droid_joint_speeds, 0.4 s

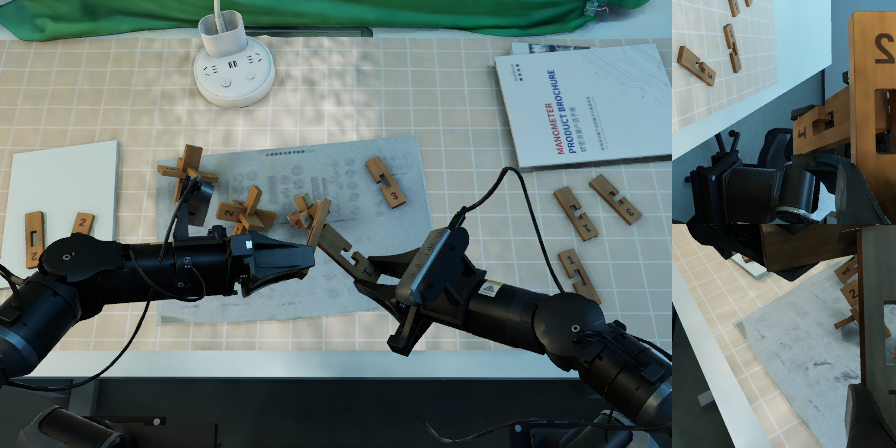R joints 40 59 -31 74 23 -78, 184 -38 215, 37 80 -47, 88 -47 -11, 25. L joints -23 62 -35 -86 56 25, 185 43 258, 19 -94 -28, -4 -29 96, 24. Camera -21 -4 855, 38 1 -92, 2 -100 0

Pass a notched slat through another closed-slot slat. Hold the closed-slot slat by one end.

[0.11, 0.00, 0.02, 0.02, -0.11, 0.03, 1.00, 0.01, 0.00, 0.00, 0.01, 0.01, -0.01, 1.00]
